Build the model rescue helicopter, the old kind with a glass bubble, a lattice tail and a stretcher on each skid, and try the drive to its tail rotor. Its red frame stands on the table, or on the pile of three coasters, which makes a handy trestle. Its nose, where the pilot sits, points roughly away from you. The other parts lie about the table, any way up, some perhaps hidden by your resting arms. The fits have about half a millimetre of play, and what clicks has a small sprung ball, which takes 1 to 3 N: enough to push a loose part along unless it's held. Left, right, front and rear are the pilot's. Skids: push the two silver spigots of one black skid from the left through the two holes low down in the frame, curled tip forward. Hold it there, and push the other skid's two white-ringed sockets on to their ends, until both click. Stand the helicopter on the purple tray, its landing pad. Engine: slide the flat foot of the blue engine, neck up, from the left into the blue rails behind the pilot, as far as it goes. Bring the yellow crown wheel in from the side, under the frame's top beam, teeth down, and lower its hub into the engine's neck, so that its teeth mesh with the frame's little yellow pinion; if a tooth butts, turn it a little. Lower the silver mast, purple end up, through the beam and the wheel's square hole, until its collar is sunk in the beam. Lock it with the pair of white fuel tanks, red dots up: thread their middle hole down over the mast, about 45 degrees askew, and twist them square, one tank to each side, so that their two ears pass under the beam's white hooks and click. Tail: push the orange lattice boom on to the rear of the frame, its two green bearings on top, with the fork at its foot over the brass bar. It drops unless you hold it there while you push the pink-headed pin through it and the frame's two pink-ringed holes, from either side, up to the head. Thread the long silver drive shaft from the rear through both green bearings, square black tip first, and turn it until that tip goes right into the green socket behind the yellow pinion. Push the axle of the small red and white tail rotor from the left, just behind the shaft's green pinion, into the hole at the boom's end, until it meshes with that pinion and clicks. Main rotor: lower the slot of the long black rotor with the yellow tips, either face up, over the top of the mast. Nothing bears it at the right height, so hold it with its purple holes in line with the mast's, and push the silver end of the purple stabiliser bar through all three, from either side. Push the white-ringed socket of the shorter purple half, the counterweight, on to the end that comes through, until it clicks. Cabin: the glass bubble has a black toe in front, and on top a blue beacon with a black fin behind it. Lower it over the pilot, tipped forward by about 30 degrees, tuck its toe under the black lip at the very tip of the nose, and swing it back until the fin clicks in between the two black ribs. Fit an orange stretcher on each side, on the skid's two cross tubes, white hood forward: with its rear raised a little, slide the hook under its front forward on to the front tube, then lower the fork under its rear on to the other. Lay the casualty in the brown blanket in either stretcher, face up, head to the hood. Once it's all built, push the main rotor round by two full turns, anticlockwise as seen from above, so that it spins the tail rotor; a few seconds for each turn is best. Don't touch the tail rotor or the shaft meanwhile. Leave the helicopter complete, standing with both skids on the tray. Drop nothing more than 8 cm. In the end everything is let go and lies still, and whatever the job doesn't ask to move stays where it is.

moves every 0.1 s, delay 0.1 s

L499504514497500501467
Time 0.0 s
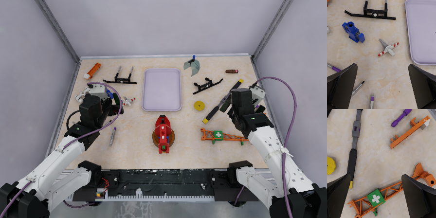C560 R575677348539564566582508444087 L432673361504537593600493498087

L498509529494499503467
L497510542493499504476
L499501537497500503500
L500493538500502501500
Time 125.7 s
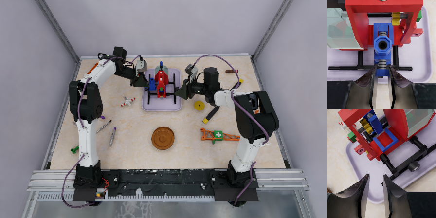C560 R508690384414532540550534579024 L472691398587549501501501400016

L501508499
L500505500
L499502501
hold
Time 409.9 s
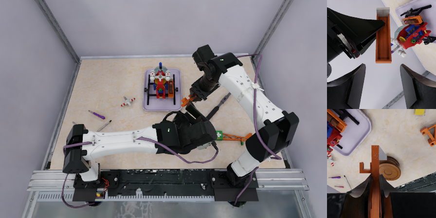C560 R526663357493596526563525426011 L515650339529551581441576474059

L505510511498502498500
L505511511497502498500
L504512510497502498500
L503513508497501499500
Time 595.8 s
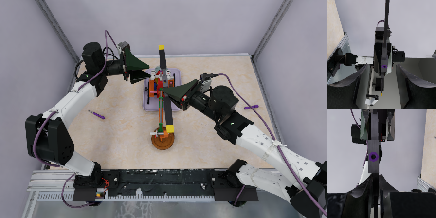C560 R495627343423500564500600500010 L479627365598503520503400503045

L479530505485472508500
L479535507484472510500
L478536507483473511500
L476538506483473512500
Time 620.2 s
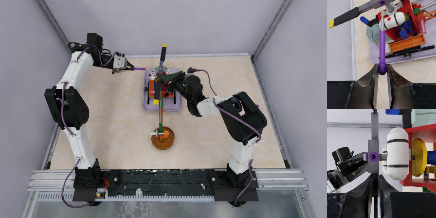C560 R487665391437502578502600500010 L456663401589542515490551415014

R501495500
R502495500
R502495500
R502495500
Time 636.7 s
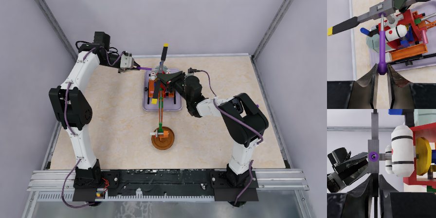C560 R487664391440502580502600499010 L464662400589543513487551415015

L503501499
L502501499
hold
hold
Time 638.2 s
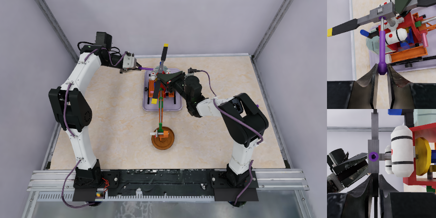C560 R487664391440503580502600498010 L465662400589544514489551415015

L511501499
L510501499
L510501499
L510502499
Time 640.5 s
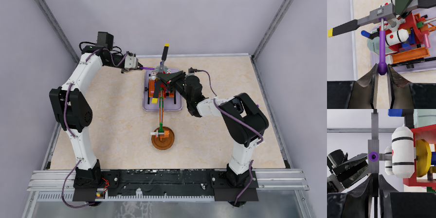C560 R488664392441502581502600498010 L467662401589544515489552415014

L509501498
L510500498
L506500498
L494500500498497501490
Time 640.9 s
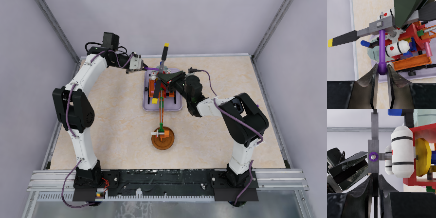C560 R488664392440503580502600498010 L473662400589543513487553417014

L493500500498497501490
L493500500
L493500500
L493500500
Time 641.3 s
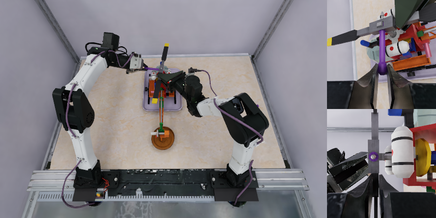C560 R488664392441503580502600498010 L473663400589543514488552416014

L493500500
L493500500
L493500500
L494500500
L494500500
L494500500
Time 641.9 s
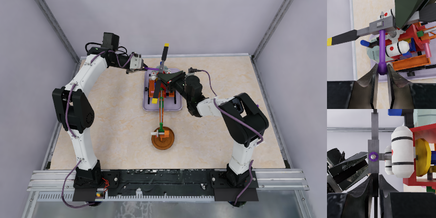C560 R488664392441503580502600498010 L473663400589543514488552416014

L495500500
L495500500
L496500501
L496500501
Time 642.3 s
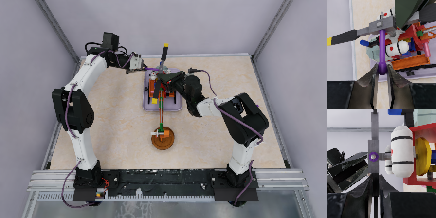C560 R487664391440503580502600498010 L472663400589544514488552415014

L496500501
L496500501
L497500501
L497500501
L497500501
L498500501
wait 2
R501500500499500500525
R501500500499500500525
R501500500499500500522
hold
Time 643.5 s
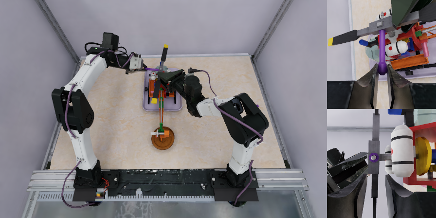C560 R487664391440503580502600498033 L472663399589544514488551415014

hold
hold
hold
hold
hold
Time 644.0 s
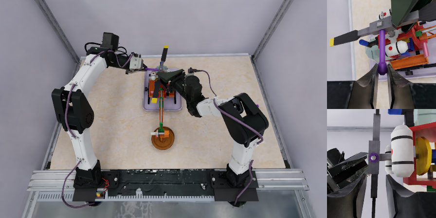C560 R487664391440503580502600498033 L472663399589544514488551415015

hold
hold
hold
R500498500
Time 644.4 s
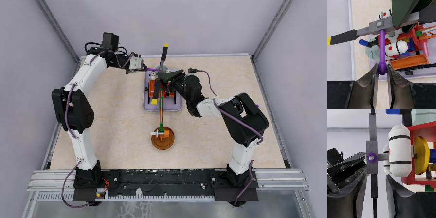C560 R487665391440504580503600497033 L472663399589544514488551415015

R500497500
R500497500
R500497500
R500497500
R500497500
R501497500
R500497500
R504497497
R508497495
R514498491
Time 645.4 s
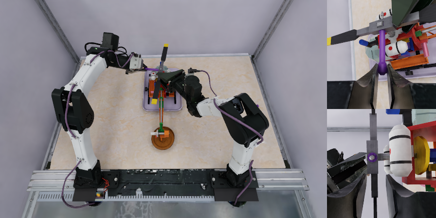C560 R487664391440503580502600498033 L472663399589544514488551415015

R519503487
R525509485
R527510484
R526508483
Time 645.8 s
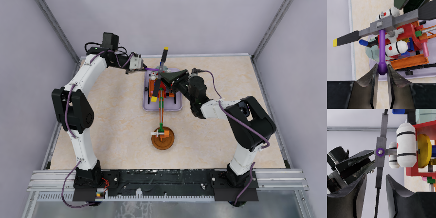C560 R492662388441503580502600498033 L472663399589544514488551415015

R525506482
R522507486499501498500
R520510491498503497500
R519514494496505495507
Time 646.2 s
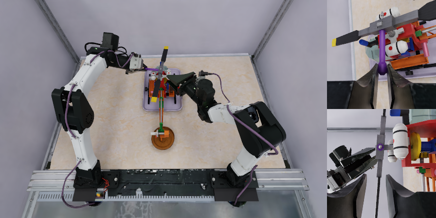C560 R500661384442503581502600498033 L472663399589544514488551415015

R521520496493507494507
R529528496490511490505
R538532497488516487500
R546536497486519484500
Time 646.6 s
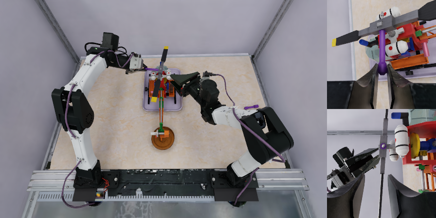C560 R505659382447507584504600495040 L472663399589544514488551415015

R551539498484521482500
R554544498482522480500
R555549497480523478500
R556552495479522477500
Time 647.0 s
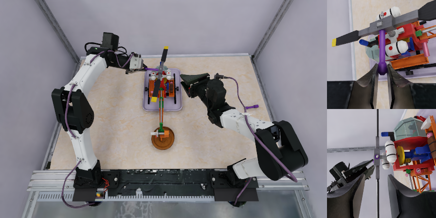C560 R516660382462517591512598487040 L472663399589544514488551415015

R557552493478522476500
R558549493479521476500
R557545493479521475500
R556538494481520475500
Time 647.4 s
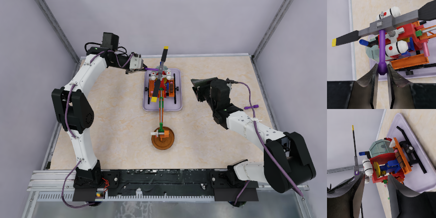C560 R530669381484536592524592468040 L472663399589544514488552415015

R556532495482519475500
R556529494482519475500
R557528492481519475500
R556527491481518475500
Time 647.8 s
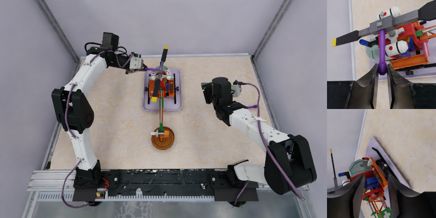C560 R545674380510551586533579449040 L472663399589544514488552415015

R557530490480517475500
R557534489478517474500
R557535488477517473500
R556532487477516473500
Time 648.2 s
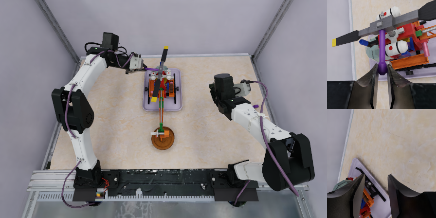C560 R559678379532557575538565434040 L472663399589544514488552415015

R556529486477516473500
R557527486476516474500
R557526485476516474500
R556526484475515474500
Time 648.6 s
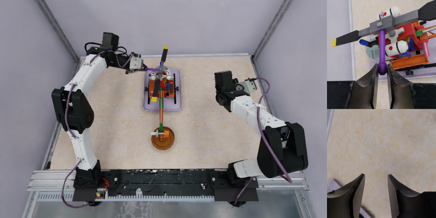C560 R570683379550560562538549422040 L472663399589544514488552415015

R556525482475514474500
R555523481474514474500
R555521481474514474500
R556520481475514476500
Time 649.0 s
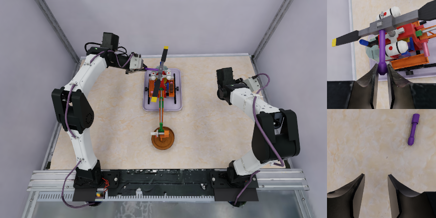C560 R583688378568559544534529410040 L472663399589544514488552415015

R555519480476514478500
R546516480480511482500
R540513482484510486500
R534511483487509490500
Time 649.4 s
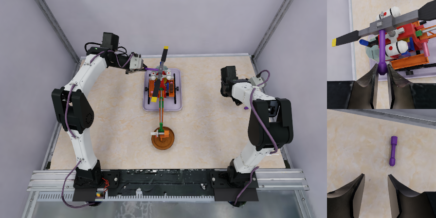C560 R596692376580554528526511404040 L472663399589544514488552415015

R532511485489509492500
R529512486490508493500
R522515486490506493500
R516517488490504493500
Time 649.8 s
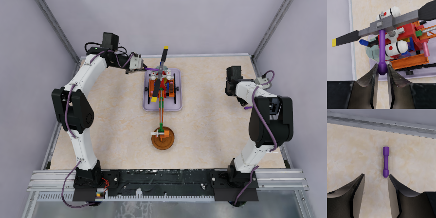C560 R603693375583552521519509402040 L472663399589544514488552415015

R513518490491503494500
R513518490491502494500
R514519489491503494500
R514520487491503494500
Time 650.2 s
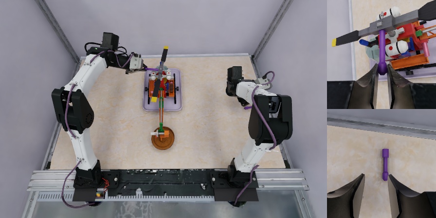C560 R605694375583552520518509402040 L472663399589544514488552415015

R512521486490502494500
R511519485490502494500
R510518483489502495500
R509518481488502495500
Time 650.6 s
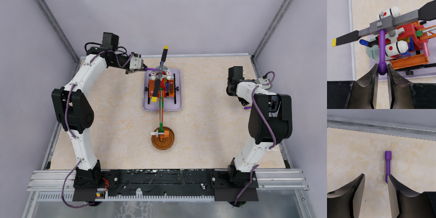C560 R606695377583551521518511402040 L472663399589544514488552415015

R509519480488502495500
R509519481488502495500
R508517482489502495500
R505509488493502497500
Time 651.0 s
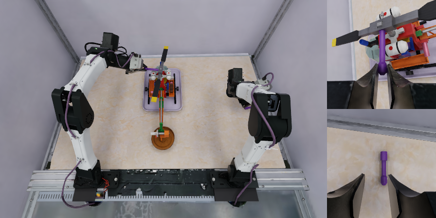C560 R607699374585550517517504402040 L472663399589544514488552415015

R503501494497501498500
R501497497
R500498499
hold
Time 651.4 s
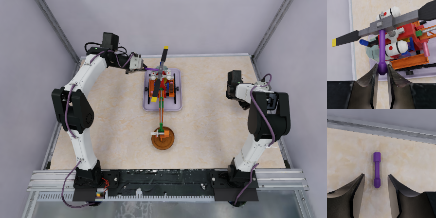C560 R608700372586549514516500401040 L472663399589544514488552415015

hold
hold
hold
R499498502
